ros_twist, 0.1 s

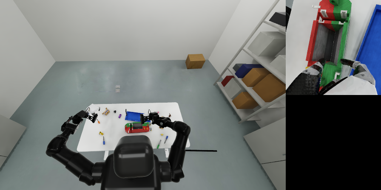R 437 -57 103, -28 45 -85, 96 21 -20, 27, tips -1 124 193, 0 171 211, -15 121 160, -37 126 155, -59 132 151. L 512 374 185, 18 -9 -98, 89 -41 20, 30, tips 5 104 200, 7 168 213, 18 115 159, 40 119 155, 62 123 151. Camera -51 -45 1141, 63 -3 -77, -3 -100 2

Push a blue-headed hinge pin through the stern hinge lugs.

right_twist: {linear: {x: -0.107, y: -0.208, z: 0.040}, angular: {x: -0.13, y: -0.35, z: 0.68}}
right_gripper: {position: 0.036}
right_thumb: {thumb_x: 0.000, thumb_y: 0.000, thumb_z: 0.000}
right_index: {index_x: 0.000, index_y: 0.000, index_z: 0.000}
right_middle: {middle_x: 0.000, middle_y: 0.000, middle_z: 0.000}
right_ring: {ring_x: 0.000, ring_y: 0.000, ring_z: 0.000}
right_little: {little_x: 0.000, little_y: 0.000, little_z: 0.000}
left_twist: {linear: {x: 0.000, y: 0.000, z: 0.000}, angular: {x: 0.00, y: 0.00, z: 0.00}}
left_gripper: {position: 0.034}
left_thumb: {thumb_x: 0.000, thumb_y: 0.000, thumb_z: 0.000}
left_index: {index_x: 0.000, index_y: 0.000, index_z: 0.000}
left_middle: {middle_x: 0.000, middle_y: 0.000, middle_z: 0.000}
left_ring: {ring_x: 0.000, ring_y: 0.000, ring_z: 0.000}
left_little: {little_x: 0.000, little_y: 0.000, little_z: 0.000}
